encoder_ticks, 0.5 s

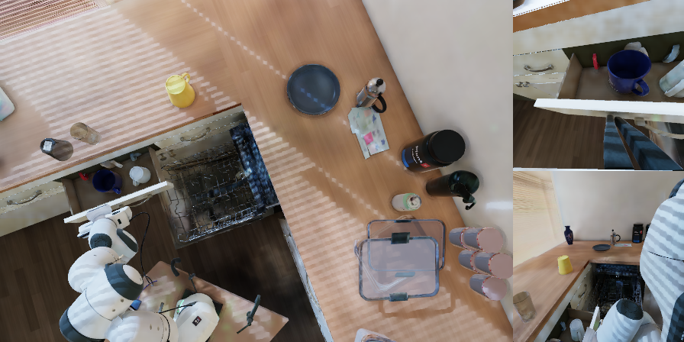R joints 69 31 -3 -140 -1 199 68, 216 539 -127, 16 44 -88, 73 -66 -19, 0. Camera 450 -66 1333, 12 5 -99, 38 -92 0
2838,2405,2019,452,2032,4308,2823,0

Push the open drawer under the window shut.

2803,2469,2025,564,2026,4303,2826,0
